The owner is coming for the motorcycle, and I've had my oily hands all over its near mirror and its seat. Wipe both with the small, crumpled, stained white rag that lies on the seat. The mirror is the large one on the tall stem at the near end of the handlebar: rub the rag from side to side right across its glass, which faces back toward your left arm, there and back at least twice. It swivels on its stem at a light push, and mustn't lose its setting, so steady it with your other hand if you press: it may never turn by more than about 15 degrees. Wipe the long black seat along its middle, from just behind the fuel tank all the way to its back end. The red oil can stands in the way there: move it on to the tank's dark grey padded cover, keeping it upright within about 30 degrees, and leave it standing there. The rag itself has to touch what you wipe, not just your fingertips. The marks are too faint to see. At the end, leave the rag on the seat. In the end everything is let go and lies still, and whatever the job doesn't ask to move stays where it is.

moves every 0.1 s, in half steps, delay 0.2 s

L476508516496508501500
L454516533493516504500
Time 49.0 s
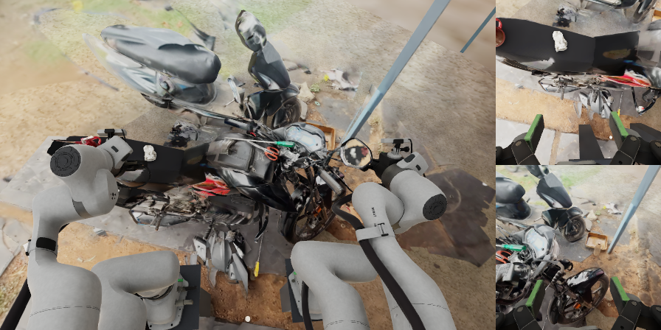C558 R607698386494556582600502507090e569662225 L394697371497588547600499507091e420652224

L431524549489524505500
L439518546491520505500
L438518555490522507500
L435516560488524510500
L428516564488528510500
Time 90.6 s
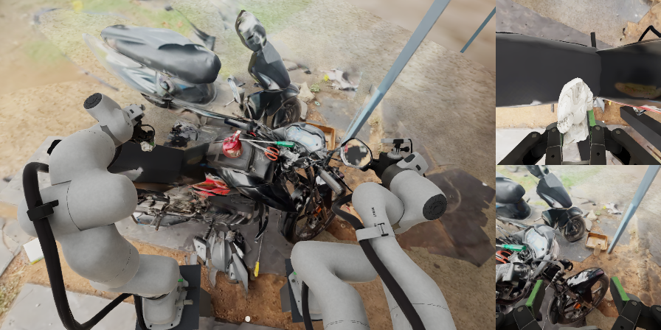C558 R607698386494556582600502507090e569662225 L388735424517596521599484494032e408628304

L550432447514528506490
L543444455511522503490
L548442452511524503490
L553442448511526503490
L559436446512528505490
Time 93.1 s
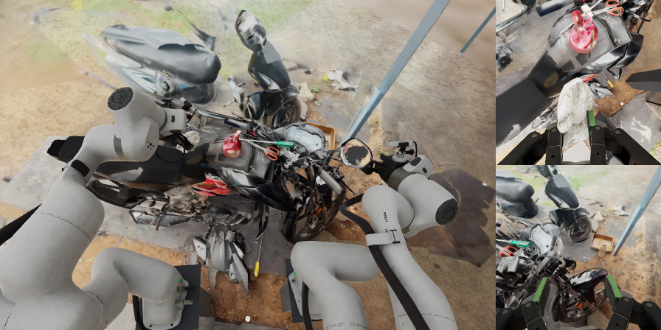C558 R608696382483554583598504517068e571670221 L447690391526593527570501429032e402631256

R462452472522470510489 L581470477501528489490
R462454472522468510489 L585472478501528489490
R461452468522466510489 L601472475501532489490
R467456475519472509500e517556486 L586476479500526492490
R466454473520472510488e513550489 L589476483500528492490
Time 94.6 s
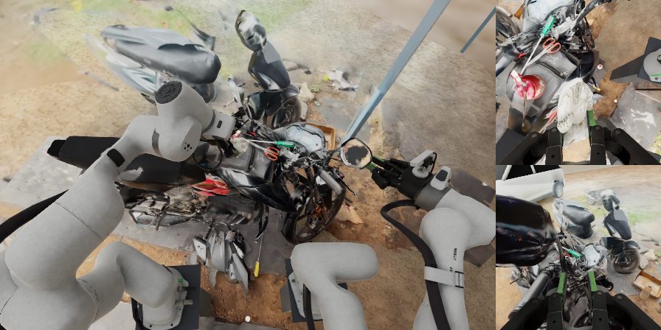C558 R597680367440528575580509560033e579690215 L488681378538591516538501407032e402629264

R481466474517474507500 L590478486498526492490
R481464474517474507489e521488508 L594478485495528491490
R477460474518472509489e524484509 L596478487495528491490
R476460470520470510489 L606476484497532490490
R485472478515476508500 L590480486498526492490
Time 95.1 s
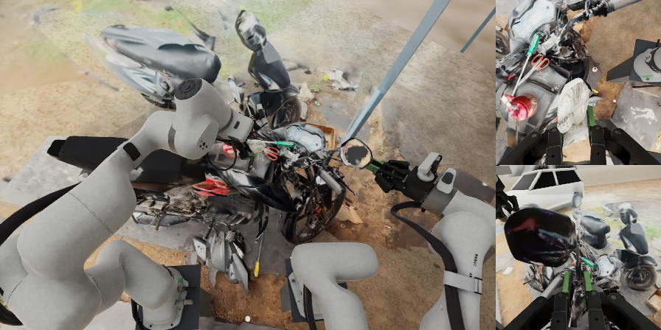C558 R593674361428518567569506572012e582690215 L502678374541590512526501403032e405627270

R485472478515474508488e523474514 L594480485498528492490
R482468476515472508489e528472514 L598478484496530493490
R481466472518470509489 L607476481495532491490
R488474481513476507500 L590480486495528491490
R493484492510484505500e512464513 L594480487495528491490
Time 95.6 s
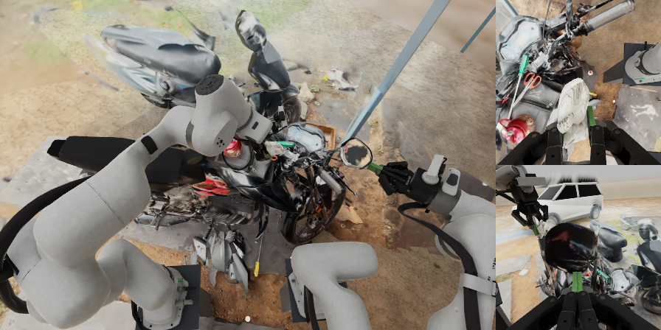C558 R590669355418509556557503582000e585690216 L517675370543590507513501401032e409626276

R497488497507490502500e502460512 L596480485495530491490
R498494501504494501500 L603476480497530490490
L591478484498526492490
L584480486496526493490
R496498501e485462507 L574484489496524493490
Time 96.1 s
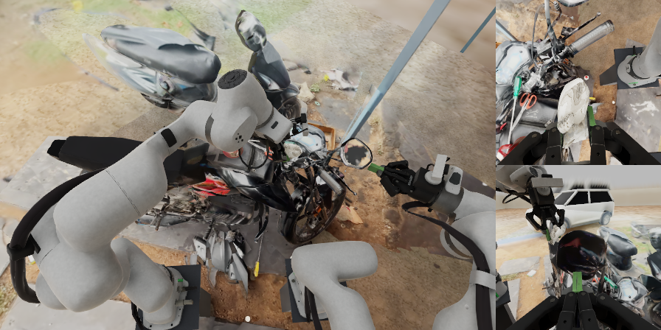C558 R590667354414506551551501586000e587687218 L531672367545589501500501400032e415625283

Re483464505 L567484492496522493490
L562486491496520493490
L556488491496518493490
L548488493496518493490
L544490493496516493490
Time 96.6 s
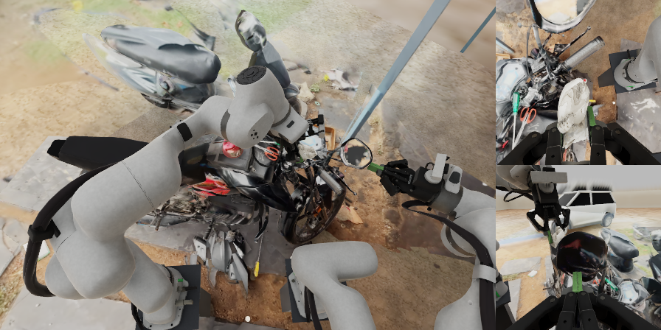C558 R589667354414505550550500586000e586683218 L540671365545589498492501400032e420626288

L540490494496516493490
R499496498 L540490494496514493490
L539490492496514493490
Re496498499 L536492493496514493490
Re496498499 L530494495496512493490
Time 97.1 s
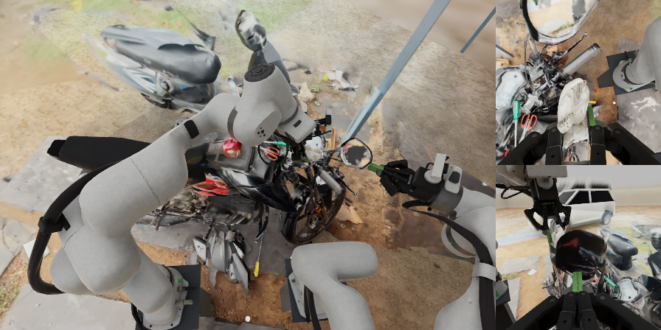C558 R589667354414506551551500586000e585681219 L543670364545589496489501401032e422626290

L526494496496510493490
L522496497496510493490
L522496495496510493490
L522496495496510493490
L518496498496508495490
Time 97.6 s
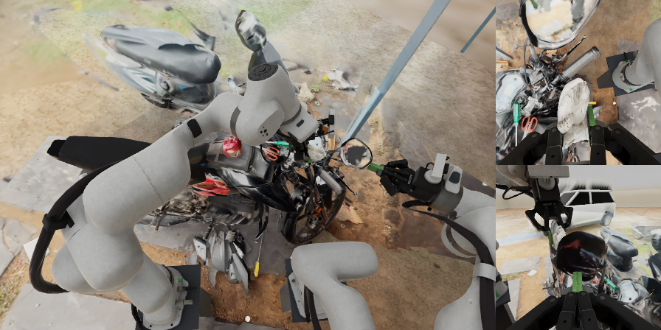C558 R589667354414505550551500586000e585681219 L545669364546589495487501401032e424626291

L513498500497504497490
L507498502
hold
L496498499
L494498500
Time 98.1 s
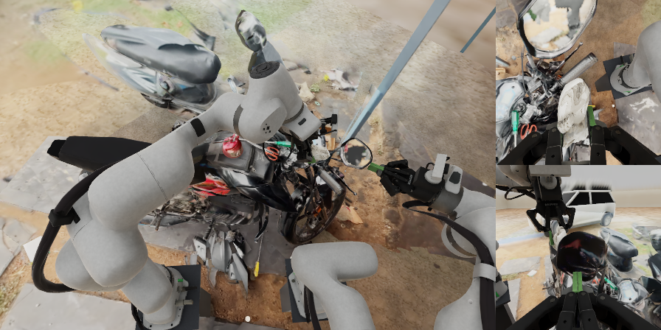C558 R589667354414505551551500586000e585681219 L548669364547588492484500401032e425627293

L496500499
L495500497
L495500497
L495500497
L495500497
L495500497
L495500497
R498496507500488500500 L522494485500486500490
R495494512500474500500 L548486472500472500490
R497492516500472500500 L554486473502470499490
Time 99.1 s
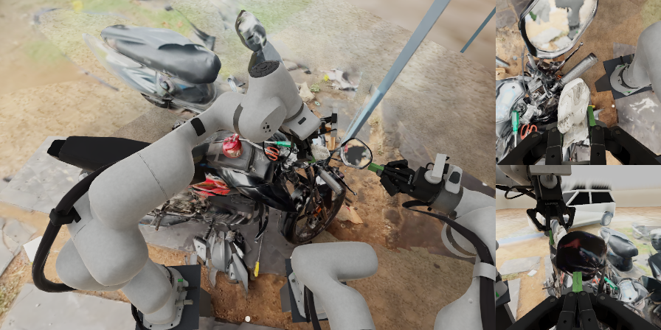C558 R589667354414505550550500587000e587680220 L548669364547588492484499401032e425627293

R500492525501466502500 L568482470504462499490
R501492531499462503500 L574482475504458499490
R501494525498466501500 L564484484504460499490
R503496522500470500500 L565484488504464499490
R503500516499476498500 L561486495504466499490
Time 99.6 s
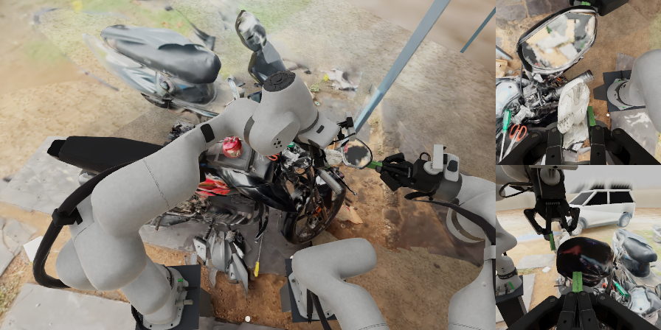C558 R587665357406505533533500594000e598677226 L558666356549587500504498400032e426627291

R503502510499482498500 L561488500504468499490
R504506507499486498500 L561490502504472499490
R506508505499488498500 L556492504504476499490
R503510503499492498500 L551496509503482497490
R501510504 L548498514503488497490
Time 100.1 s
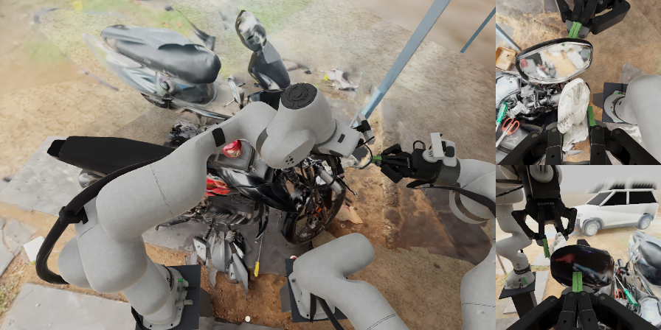C558 R587663358402504522522500598000e608674233 L565664352548587509520499402032e428627291

R499512503 L545500517503490497490
R497512503 L543500518504490499490
R494510502 L541500517504490499490
R494510502 L540500515503492497490
R494510502 L536500514503494497490
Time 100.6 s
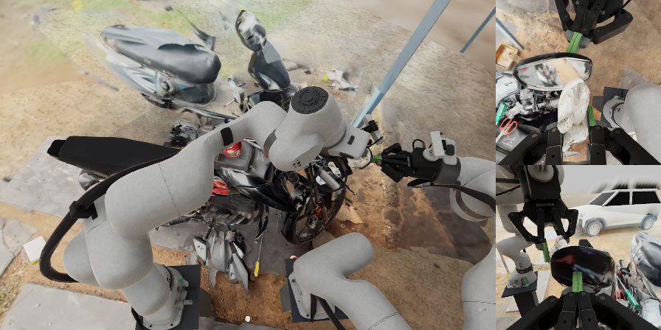C558 R587663359402504521521500598000e609674234 L569664352548587510523499403032e431628293

R494510502 L532500515503494497490
R494510502 L529498514503494497490
R494510502 L529498512503494497490
R494510502 L529498512503494497490
R494510502 L527498513504494499490
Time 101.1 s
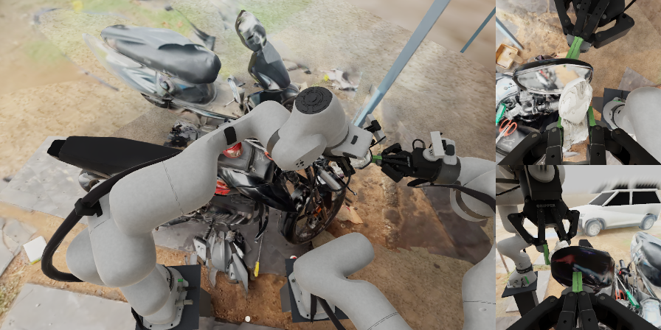C558 R587663359402504521521500598000e609674234 L570664353548587510523499403032e432628294

R496508501 L526498509503496497490
R498504501 L521498508
L516498505
R496500499 L510496505
R493498498 L508496504
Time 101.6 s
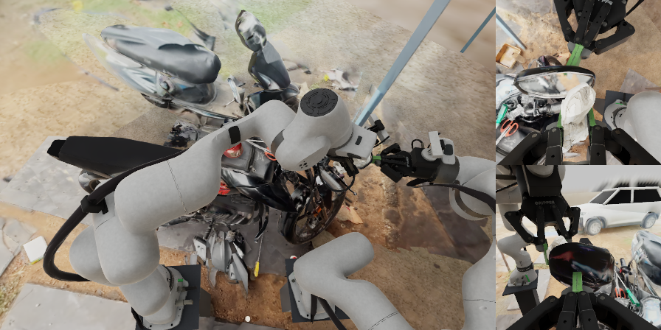C558 R587664359402505520520500598000e610674235 L573664353547587512525500403032e434629295

R491498497 L506496505
R491498497 L506496505
R491498497 L506496505
R491498497 L504496505
R491498497 L504496505
R491498497 L504496505
R491498497 L504496505
R491498497 L504496505
R491498497 L504496505
R493500498 L498502521
R496500499 L495508539
R495500497 L487516567
R495500497 L479524588
R493500498 L482524577
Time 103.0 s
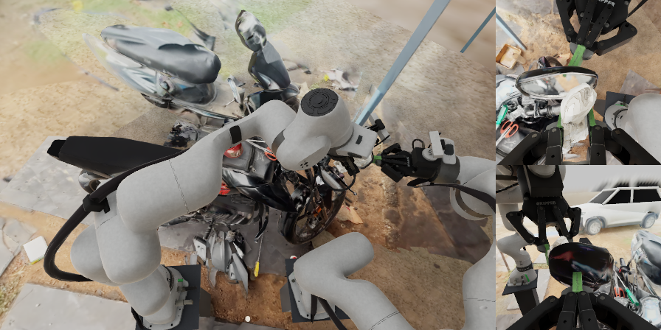C558 R588664359402506520520500598000e610674235 L573665356548587513527500404032e434629296

R493498498 L478528578
R493498498 L476532577
R493498498 L478532570
R493498498 L479530565
R493498498 L485524547
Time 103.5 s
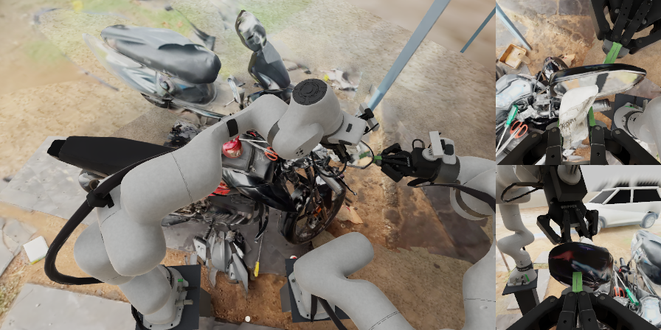C558 R588664359402506520520500598000e610674235 L570668368548587514527501404032e435630299

R493498498 L491518530
R493498498 L499508503
R493498498 L505500482
R493498498 L513492454
R493498498 L522482428
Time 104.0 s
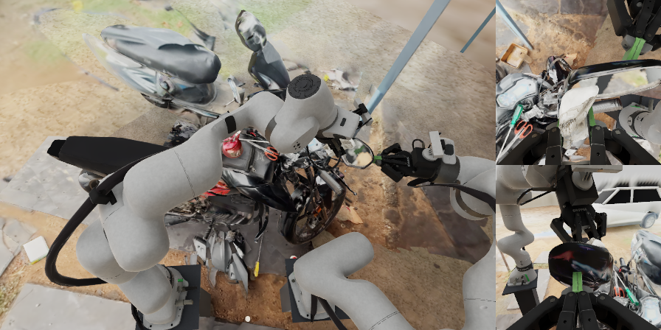C558 R588664359402506520520500598000e610674235 L569669372548587514528501404032e436630300

R493498498 L522482428
R493498498 L528476408
R493498498 L530472396
R493498498 L528474401
R493498498 L522476411
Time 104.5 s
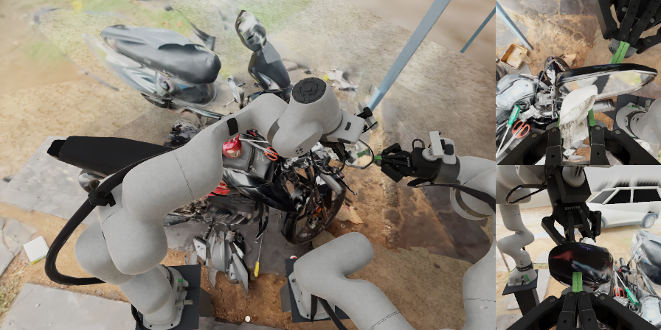C558 R588664359402506520520500598000e610674235 L571667365548587515528501404032e436630299

R493498498 L509486441
R493498498 L499494463
R493498498 L487502492
R493498498 L478510515
R493498498 L471520541
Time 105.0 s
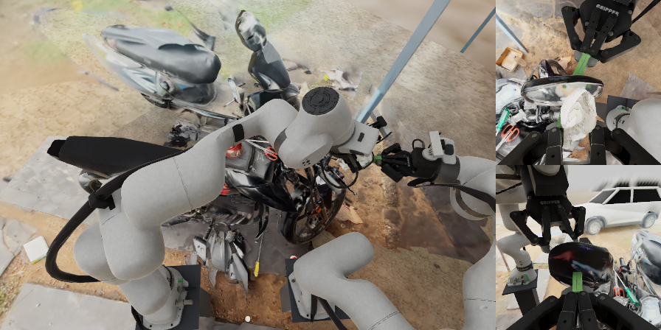C558 R588664359402506520520500598000e610674235 L575664356549586514526500404032e436630297

R493498498 L466526559
R493498498 L467528561
R493498498 L470532558
R493498498 L472532551
R493498498 L476528543
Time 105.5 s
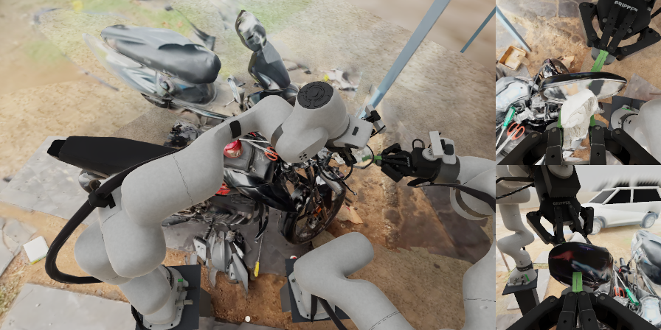C558 R588664359402506520520500598000e610674235 L572666364549586515528501404032e436630299

R493498498 L477526539
R493498498 L479524534
R493498498 L481522527
R495498497 L483520526
R495498497 L483520526
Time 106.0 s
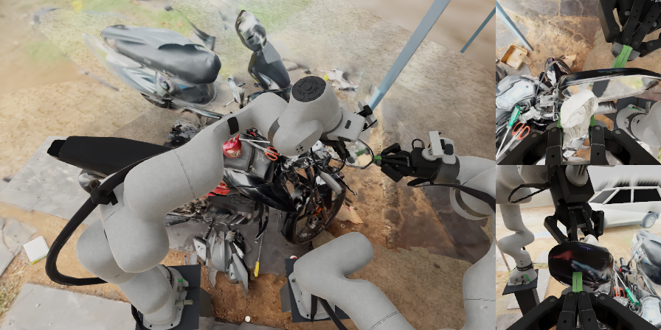C558 R587664359402506520520500598000e610674235 L570668370548586515528501404032e436630300

R497498497 L482522529
R497498497 L484520528
R497498497 L484518522
R497498497 L486516517
R497498497 L489514512
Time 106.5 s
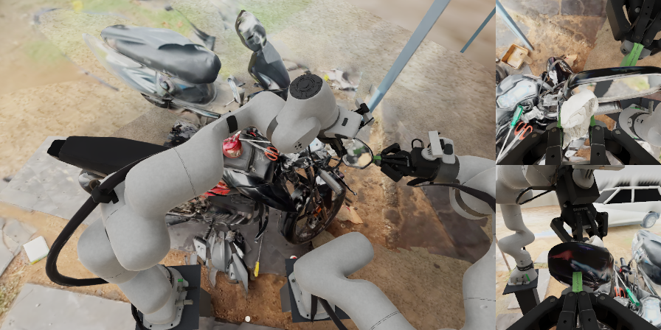C558 R587664359402506519519500598000e610674235 L570669372548586515528501404032e436630301

R497498497 L488512510
R497498497 L488512510
R497498497 L488512510
R497498497 L488512510
L488512508
L490512507
L490512507
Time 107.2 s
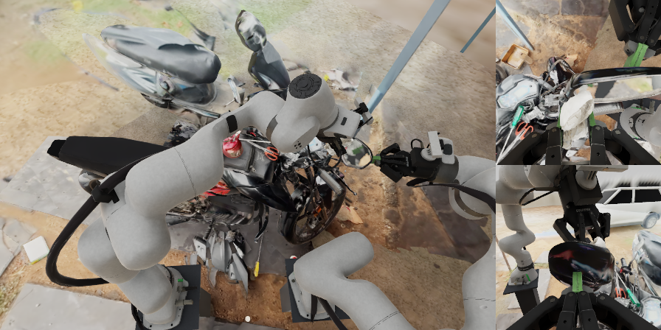C558 R587664359402506519519500598000e611675235 L569669373548586515528501404032e436631301

L490512507
L490512507
L490512507
L490512507
L493506490
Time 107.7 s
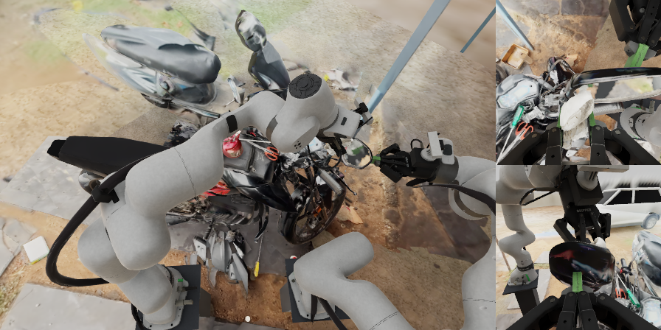C558 R587664359402505519519500598000e611675235 L569669373548586515528501404032e436630301

L497500471
L505490444
L512482419
L512480419
L516478405
L516476398
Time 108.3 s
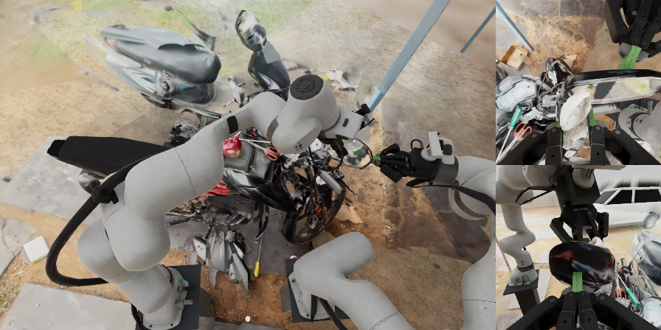C558 R587664359402505519519500598000e611675235 L571668369549586515527501404032e436630300

L514480403
L512482410
L507490429
L500498448
L491508478
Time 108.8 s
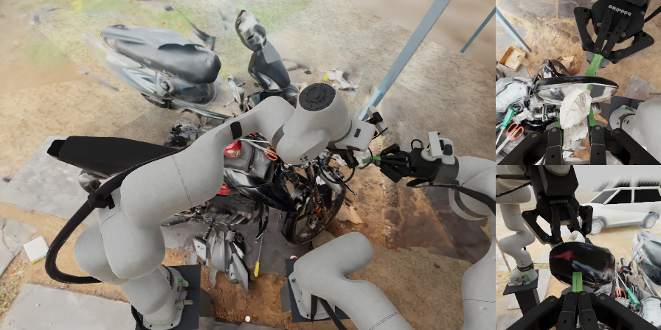C558 R587664359402506519519500598000e610675235 L574664359549586515527501404032e435630298

L484516501
L475526529
L467534556
L468534558497504503490
L467540569497504503490
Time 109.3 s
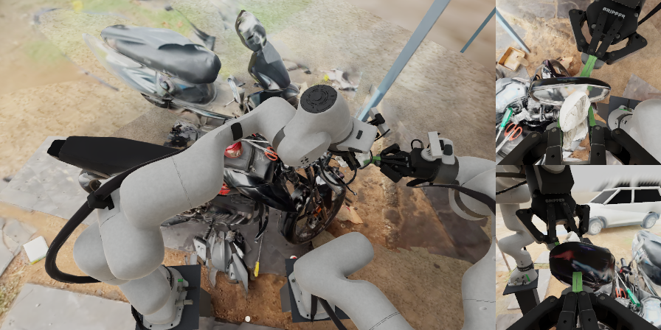C558 R587664359402506519519500598000e610675235 L574664360549586515528501404032e436630298

L466544573497504503490
L470538564497506503490
L474534556498506501490
L480524536498506501490
L487516519498506501490
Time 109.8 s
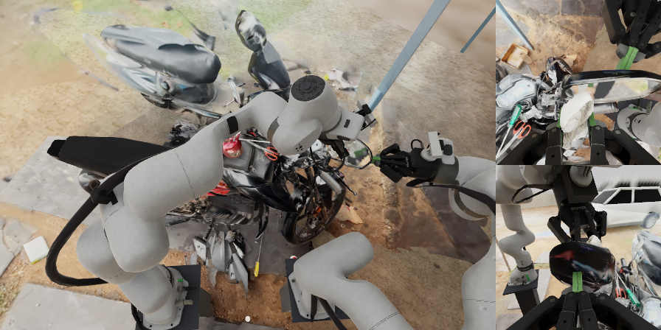C558 R587664359402506519519500598000e610675235 L569669372548587515529501404032e436630301

L495506489498506501490
R505498503 L501498468498506501490
R505498503 L507490443498506501490
R505498503 L513484422498506501490
R505498503 L514480416
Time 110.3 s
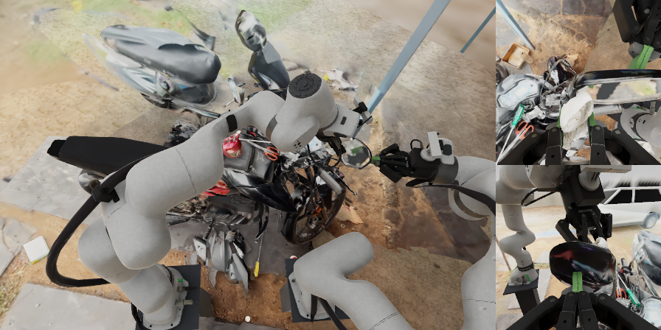C558 R586664359402506519519500598000e610675235 L570669373548586515528501404032e436630301

R505498503 L512478412
R505498503 L514480412496504501490
R505498503 L512484417496506501490
R505498503 L510488424496506501490
R505498503 L508492432496506501490
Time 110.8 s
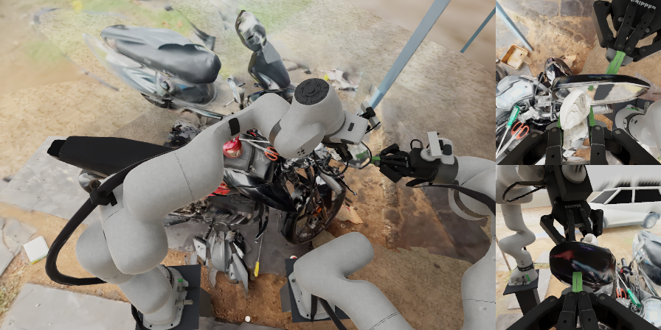C558 R586664359402506519519500598000e610675235 L572666365548586516528501404032e436630299

R503498501 L504496440496504501490
L504496444
L502496445
L502496445
L500496446497504503490
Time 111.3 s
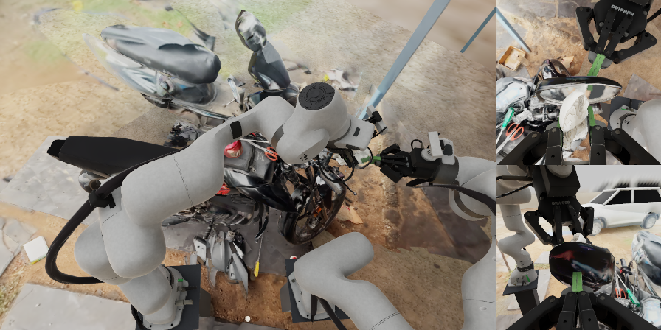C558 R587664359402505520520500598000e610675235 L574664360549586515528501404032e436630298

L500498452497504503490
L497500457497504505490
L494502462497504505490
L495502464497504505490
L494502466497504503490
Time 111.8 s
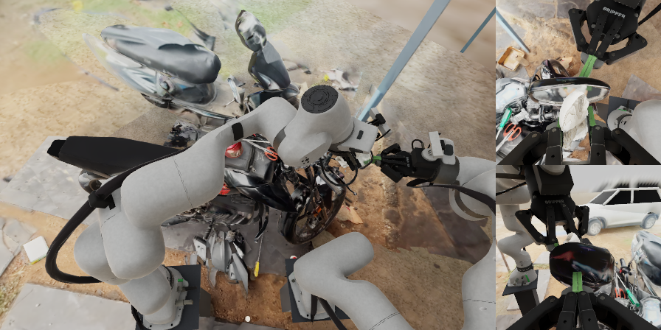C558 R587664359402505520520500598000e610675235 L575664358549586515528501404032e436630297

L492504467497504503490
L492504469
L492504469
L492504473
L490504474
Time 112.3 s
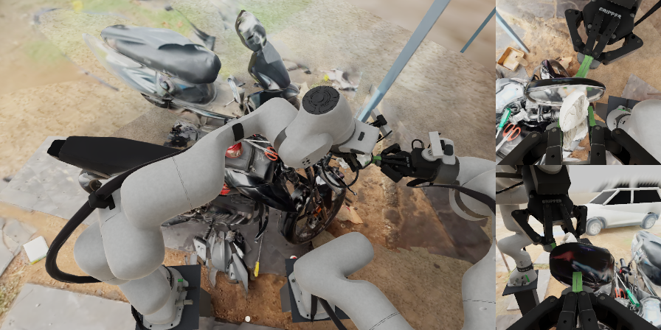C558 R587664359402505520520500598000e610675235 L575663357549586515527501404032e436630297

L490504476
L490504476
L490504476
L491504478
L489504485
L487504493
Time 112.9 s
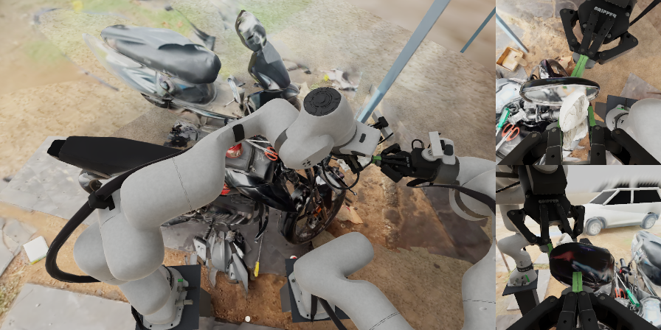C558 R587664359402505520520500598000e610675235 L575663354549586514526501403032e436629297

L486504502
L487504506
L488504508
L488502510
L490502509
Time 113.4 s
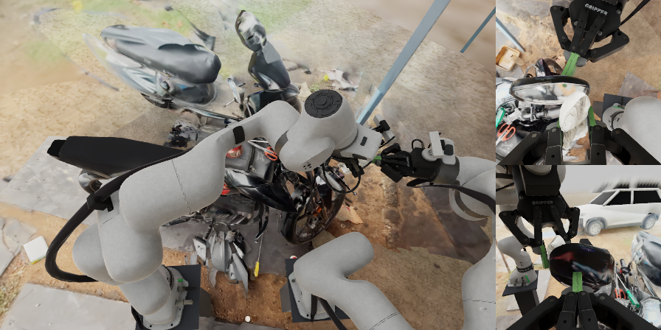C558 R587664359402505520520500598000e610675235 L575664352549587512526499403032e435629296

L494500508
L497500505
R503504501 L499500504
R503504501 L499500504
R503504501 L499500504
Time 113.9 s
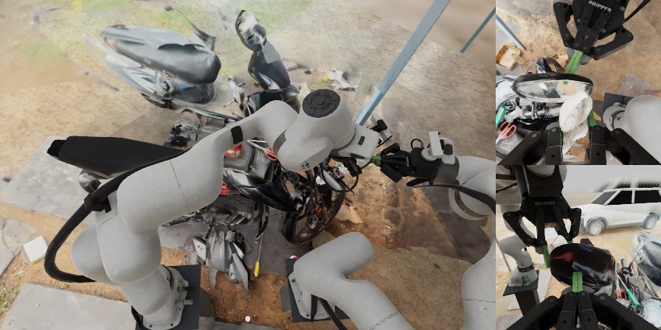C558 R587664359402505519519500598000e611675235 L574664353548587513527499404032e435629296

R503504501
R503504501
R503504501
R503504501
R503504501
R503504501
R503504501
R503504501
hold
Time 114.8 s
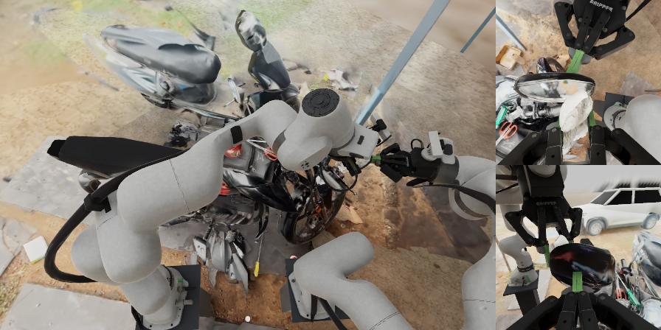C558 R586664359402505519519501598000e611675235 L574664354548587513526500403032e434629296

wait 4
L488494495
L475490493
L466488492
L462488491
L462492491
L465494490
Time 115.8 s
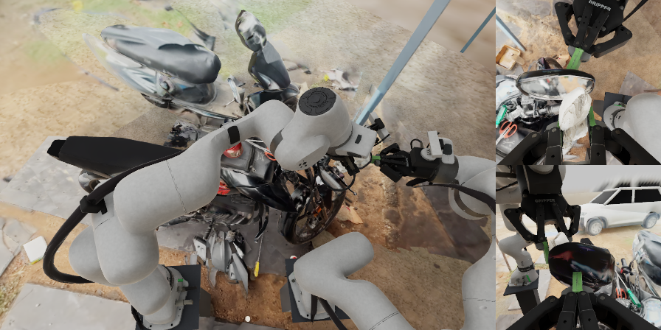C558 R586664359402505519519501598000e611675235 L571663353549586512526499403032e433628294

L468496491
L470496493
L471496494
L474496496
L478498496
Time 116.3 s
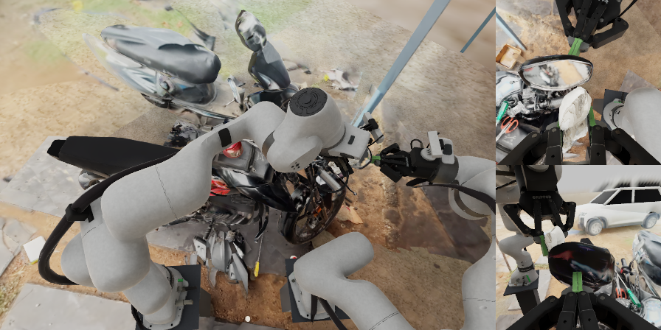C558 R587664359402505519519501598000e611675235 L567662352549586513526499403032e429627291

L485498498
L487498498
L491498499
L491498499
L491498499
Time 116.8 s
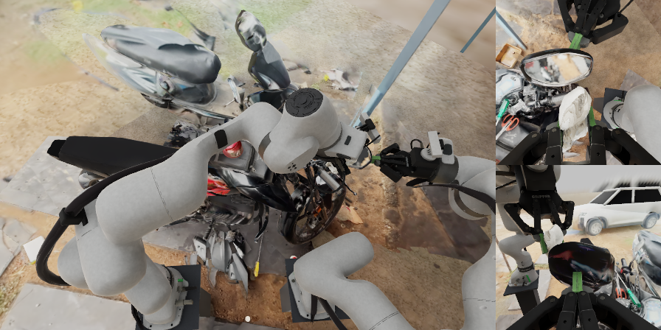C558 R587664359402505519519501598000e611675235 L566661352549586513526500403032e428627290

L493500498
L495500497
hold
hold
hold
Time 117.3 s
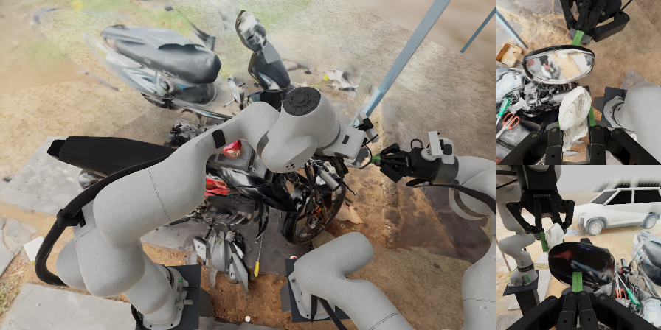C558 R587664359402505519519500598000e610675235 L564661352548587513526500404032e427627290

L503500497
L504500499
hold
hold
hold
hold
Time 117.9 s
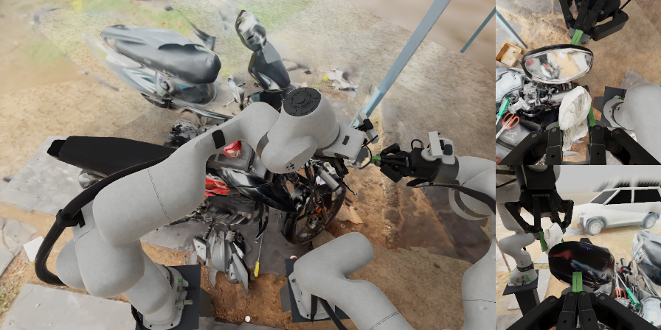C558 R587664359402505519520500598000e610675235 L564661352548587513526500403032e427627290

hold
R520498496 L482498522499496504490
R537496492 L462496545497492509490
R555494487 L445492565495488512490
R547494489 L453488559497488511490
R548494491499496503540 L453486565497488511490
R548494493498496501540 L450486568496488514490
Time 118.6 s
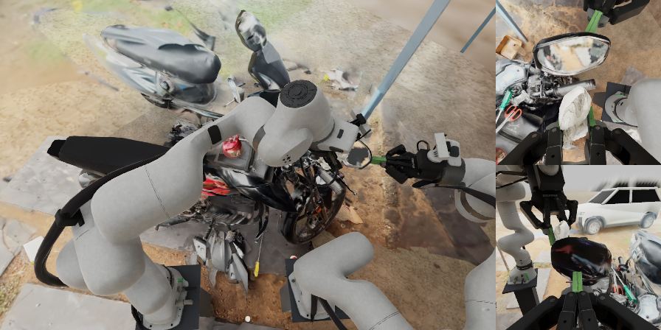C558 R593664357402506521521499598000e611675235 L558662358544589512530498405032e427627290

R552494492498496501540 L445488578497486516490
R542494495498496501532 L459490571498488513490
R544494494496496501540 L461492577500488513490
R546494492496494501540 L460494580498488513490
R552494492496494501540 L452494588497486516490
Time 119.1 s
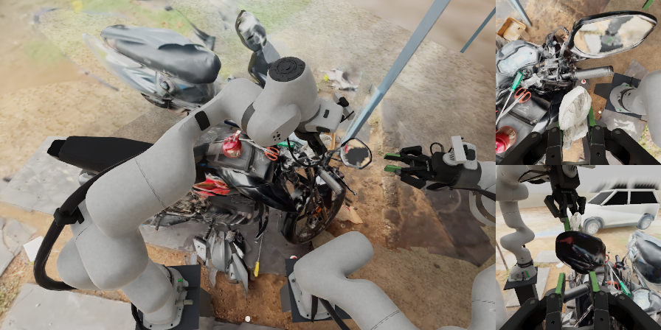C558 R602664356402505522522498598045e613676237 L547660367537592511537497407032e427627293

R542492495494496502533 L463494577498488513490
R527492498494496502520 L462492579498486515490
R511494501494496500508 L459492582498486515490
R500496500494496500500 L448492590499484517490
R498496501494496500500 L461492577500486513490
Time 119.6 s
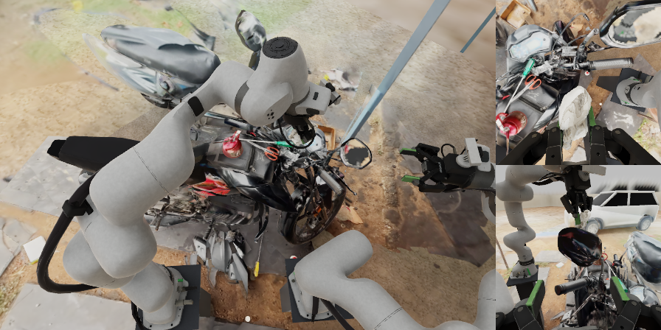C558 R609664354402505521521498598090e616677239 L537659377528595510543496410032e429628298

R496496501494496500500 L457496578498484513490
R496496501494496500500 L451498578498484515490
R498496501494496500500 L440498584497482518490
R499496503 L456498573498484513490
L451500572497482511490
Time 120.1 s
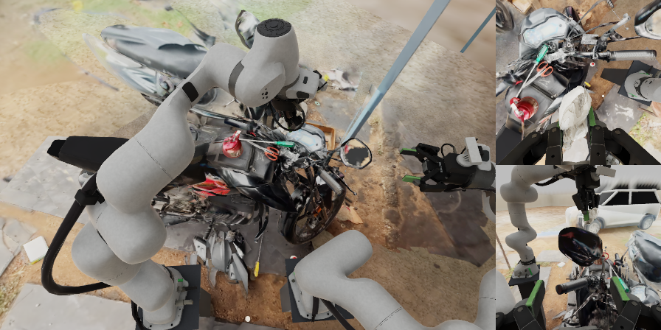C558 R609663354402505520520500598090e617677239 L527658388520598508549497413032e431630304

L446504574500480513490
L432508578498476513490
L448506562499480511490
L444508562500476508490
L439512561500472506490
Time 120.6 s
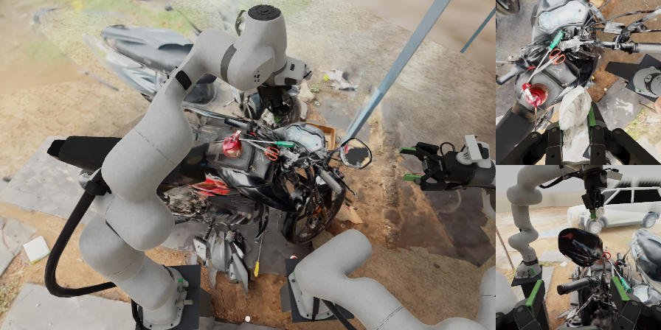C558 R609663355402505519519501598090e618677240 L516659398514599506556497417032e432631309

L425516563500468506490
L439514553502472506490
L433520548502472506490
L430526543500470506490
L417530543500468506490
